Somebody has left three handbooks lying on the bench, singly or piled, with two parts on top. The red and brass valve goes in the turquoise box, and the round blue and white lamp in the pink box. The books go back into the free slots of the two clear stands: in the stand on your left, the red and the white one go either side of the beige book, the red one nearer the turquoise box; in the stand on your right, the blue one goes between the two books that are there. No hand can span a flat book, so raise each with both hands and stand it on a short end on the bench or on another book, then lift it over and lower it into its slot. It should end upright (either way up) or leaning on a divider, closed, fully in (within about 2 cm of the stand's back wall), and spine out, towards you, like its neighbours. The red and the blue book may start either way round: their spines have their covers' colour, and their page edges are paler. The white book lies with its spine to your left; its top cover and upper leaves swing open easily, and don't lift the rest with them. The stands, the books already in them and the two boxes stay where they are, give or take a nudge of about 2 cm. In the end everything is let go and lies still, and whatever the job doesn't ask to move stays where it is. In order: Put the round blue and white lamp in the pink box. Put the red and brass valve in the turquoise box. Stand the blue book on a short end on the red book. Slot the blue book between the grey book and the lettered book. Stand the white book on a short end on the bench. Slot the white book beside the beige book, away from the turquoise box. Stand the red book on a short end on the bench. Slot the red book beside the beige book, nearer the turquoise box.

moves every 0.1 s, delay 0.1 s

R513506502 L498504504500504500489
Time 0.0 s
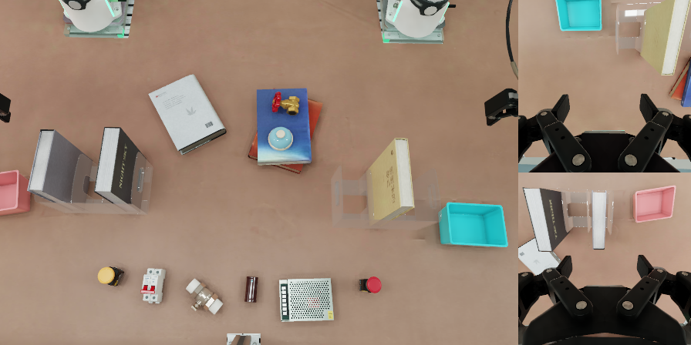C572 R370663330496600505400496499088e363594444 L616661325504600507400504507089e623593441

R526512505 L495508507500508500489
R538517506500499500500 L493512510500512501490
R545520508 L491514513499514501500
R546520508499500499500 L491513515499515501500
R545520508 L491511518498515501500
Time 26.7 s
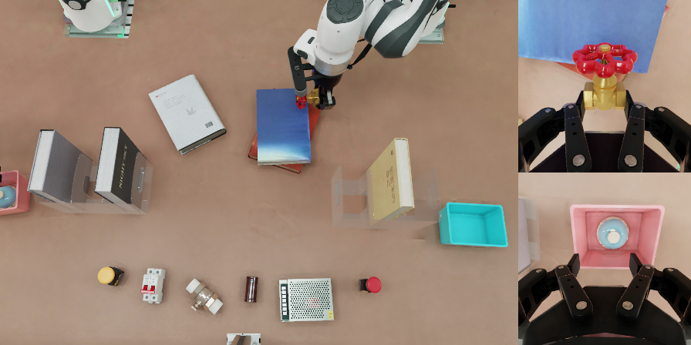C572 R325733322502600499401502484070e351606422 L542735380501600501482499598049e608594444

R527485543 L561475508500479501490
R526484542 L560475504500479501490
R525484541 L558476502500479501490
R525484540499501503500 L556477500500480501490
R525484540499501503500 L554477498501480502490
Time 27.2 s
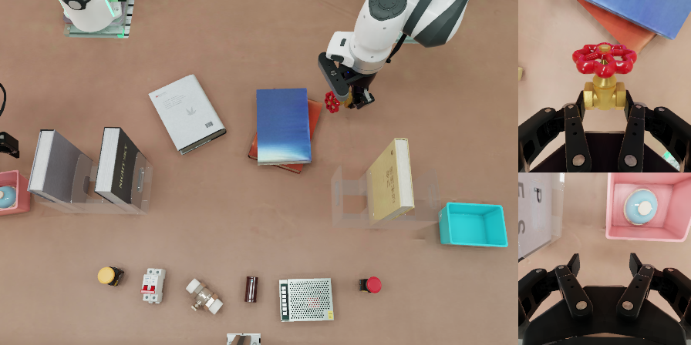C572 R336728336503600501402503481070e355598434 L561730377502600500459500591049e615591454

R525484540499500503500 L552478496501481502490
R524484540500500503500 L550479493501481502490
R523484540500501503500 L547479491501481502490
R523483539499501503500 L545480490500482502490
R523483539499501503500 L543480487500482502490
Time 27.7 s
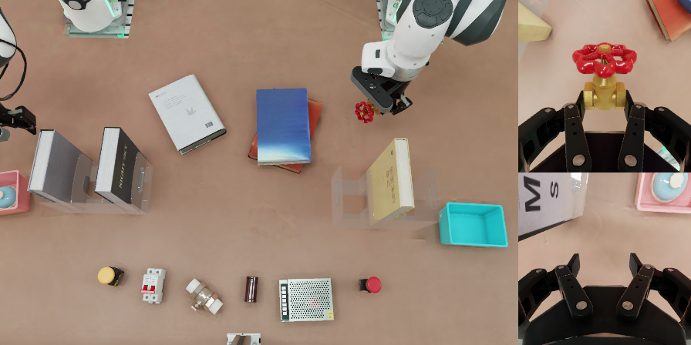C572 R347724350503600501402503480070e359593449 L578726369502600501440501580049e619590458

R524482539499501503500 L541479484500483502490
R524482539499501503500 L540478481501483501490
R525482539499501503500 L539478478501484501490
R525481540 L537479475501485501490
R526481540500501502500 L536482473501485501490
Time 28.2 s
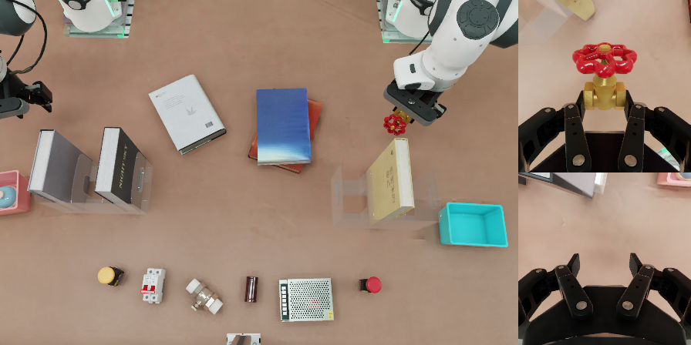C572 R356720364502600500402502478070e362590464 L593721360500600500424500565049e622590457

R526480540 L535485471501486500490
R527480540500501501500 L534488469502486500490
R528480540 L533491467502487500490
R529480539 L533492465503487500490
R521483528 L532494463502487500490
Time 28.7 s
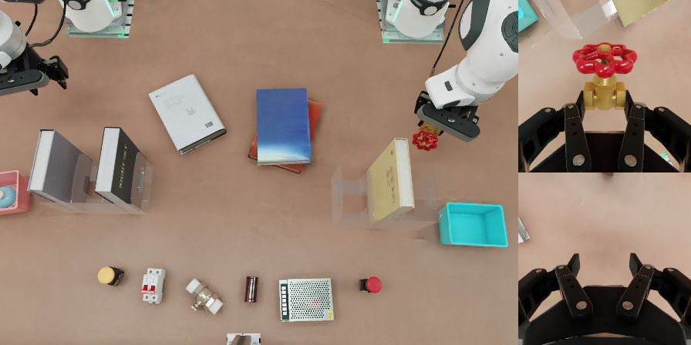C572 R366716378501600501403501476070e364591481 L606716348499600499414500551049e623591452

R513486517 L532494462502487500490
R506490507 L531496462502488500490
R504493502 L530497462503488500490
R504494499 L529499462503488500490
R504494499 L528501461502488500490
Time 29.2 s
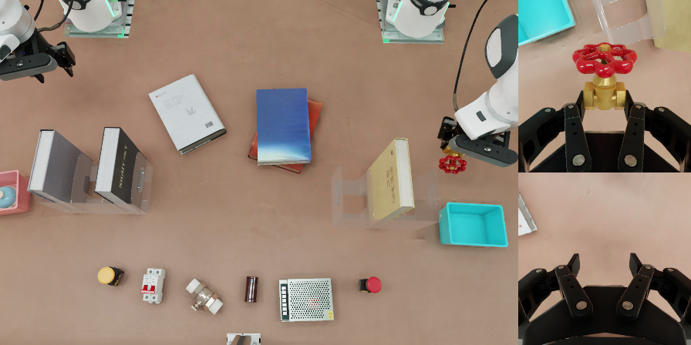C572 R369714384500600500403500476070e364593491 L617716333500600499407500536049e623594441

R504494498 L526507461502489500490
R504494498 L525512462502490501490
R504494498 L523518464502491501490
R504494498 L522521464502491501490
R504494498 L520522463502491502490
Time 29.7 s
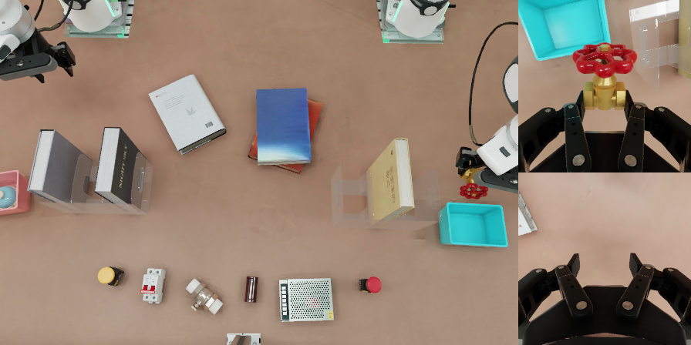C572 R369714384500600500403500476070e364593491 L628721319501600499403501523049e624599427

R504494498 L519521462501491502490
R503494498 L512513472501493503490
R502494498 L510510474501493503490
R501496498 L508508477500494504490
R500497499 L507505478500494504490
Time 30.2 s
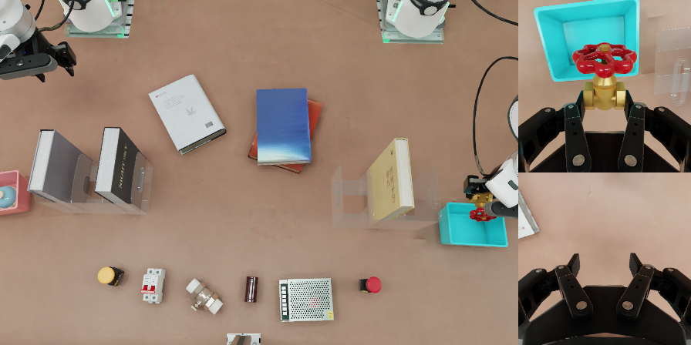C572 R370713384500600500402500478070e364593491 L635730307503600500401503515049e625607414

R500498499 L504502484501495504490
L503503486501495505490
L501503489501496505490
L500503491501496505490
L499502493501496505490
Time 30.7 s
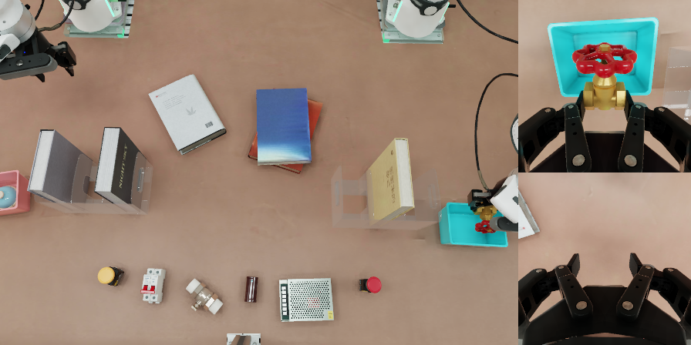C572 R370712384500600500402500478070e364593491 L639734301504600500401504511049e626612408

L498501494501496505490
L497500494501497505490
L498499494501497506490
L498499495501497506490
L497497497501497506490
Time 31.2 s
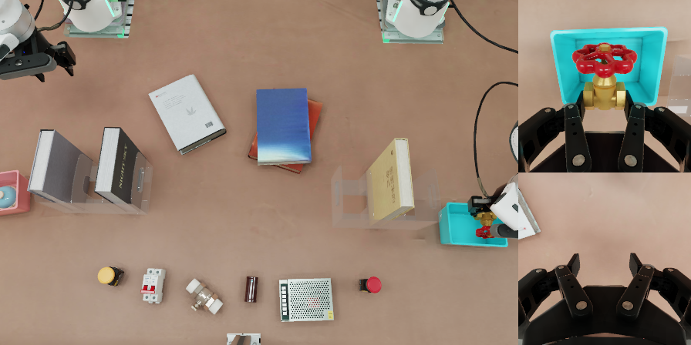C572 R370712384500600500402500478070e364593491 L640737299504600500400504509049e626615406

L496496499501497506490
L495494500501498505490
L494493501500498505490
L494492501500498505490
L494492502500498505490
L494492502500498505490
L494492502500498505490
L494492502500498505490
L494492502500498505490
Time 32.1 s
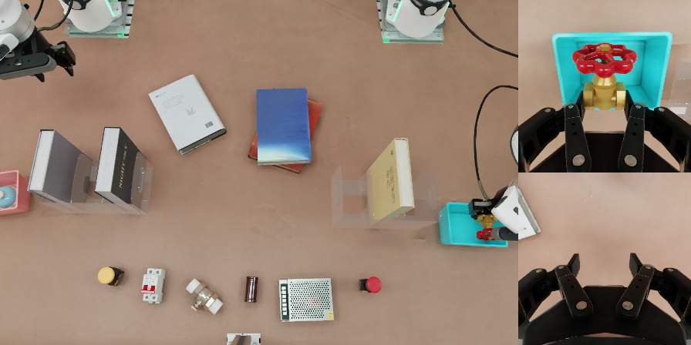C572 R370712384501600500402501478070e364593491 L640738298504600500400504507049e627616404

L495492502501499505490
L497493503501500504490
L499494503
L498495503
L498496503
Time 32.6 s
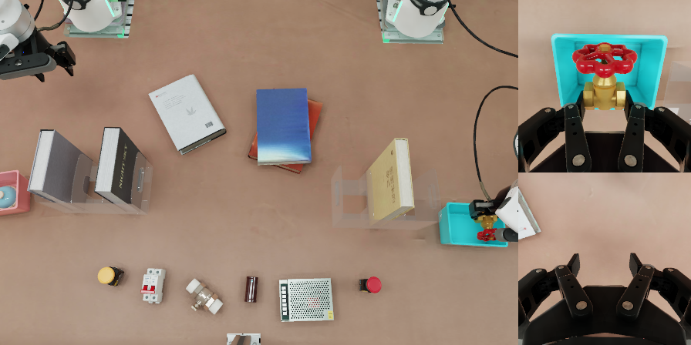C572 R370712384501600500402501478070e364593491 L640737297501600500400501504049e627616404

L497496503
L497496503
L497496503
L497496503
L498496503
L498496503
L499497502
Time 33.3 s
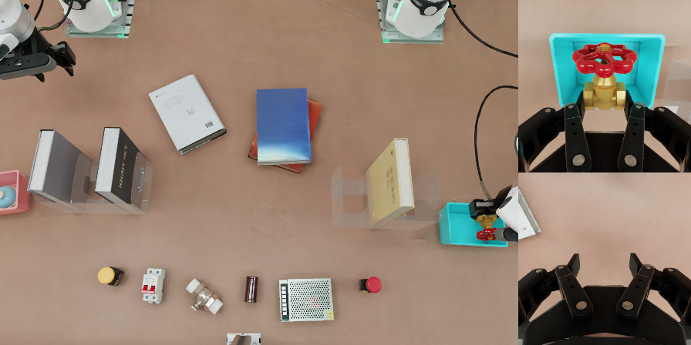C572 R370712384501600500402501478070e364593491 L639737298500600501400499506049e627616405

L499498502
L499499502
L499500502
L499500502
L499500502
L500500502
L500500502
L500500502
L500500502
L500500502
L500513502
L500527502
L500538501
L500545498
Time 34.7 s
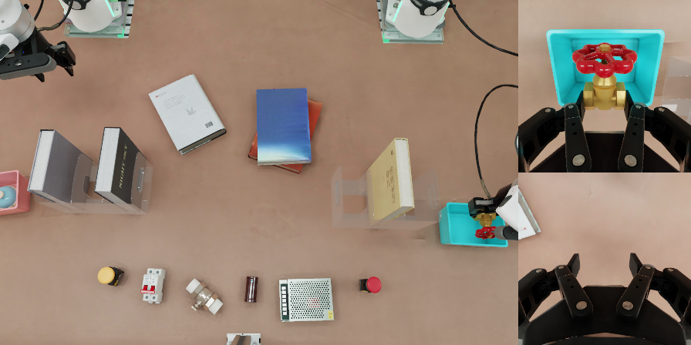C572 R370712384501600500402501478070e364593491 L639738299499600502400499506049e628616404

L501542494
L501539492
L502533491
L502527491
L502523491
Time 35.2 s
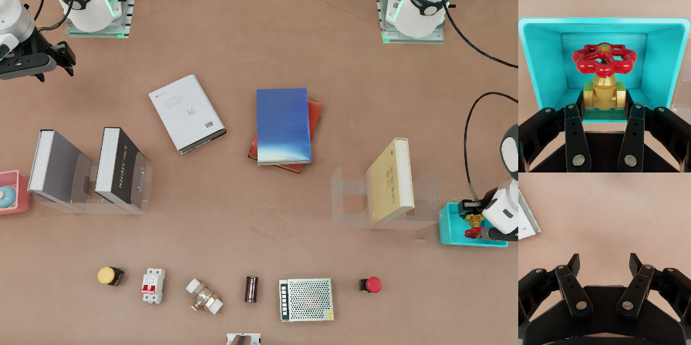C572 R370712384501600500402501478070e364593491 L639749301499600503400498506049e628620401

L501521490
L501517490
L501517490
L501518490
L502519490
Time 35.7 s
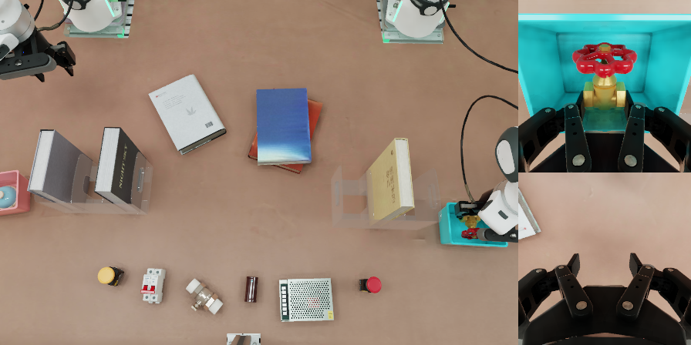C572 R370712384501600500402501478070e364593491 L639753301499600503400498506049e628622400

L502519490
L502517490
L501514490
L501512489
L501510489
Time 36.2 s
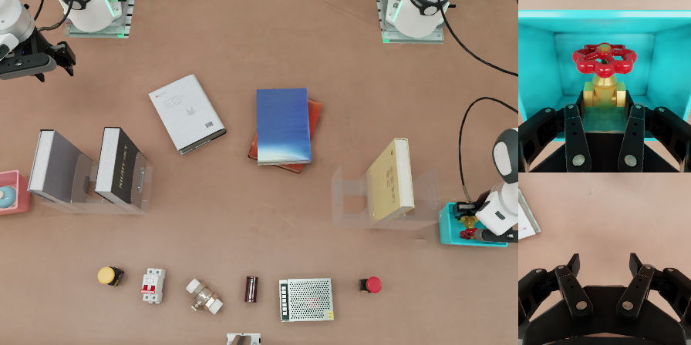C572 R370712384501600500402501478070e364593491 L639755301499600503400498506049e628623399

L501510489
L501510489
L501510489
L502510489
L501510490
L501508493
L501505494
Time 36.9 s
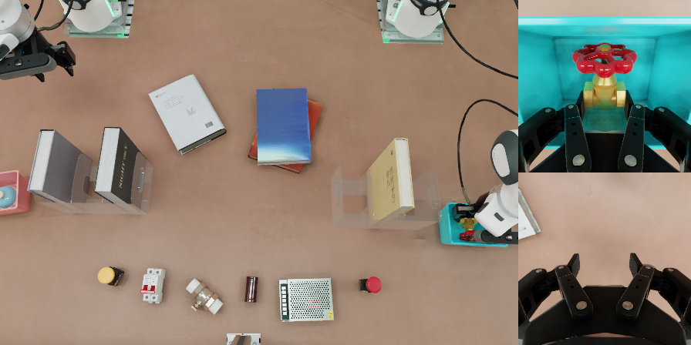C572 R370712384501600500402501478070e364593491 L639757300499600502400499506049e628624398

L501503495
L501502495
L501502496
L501502496
L501502496
L501502496
L501502496
L501502496
L501503497
L501503498
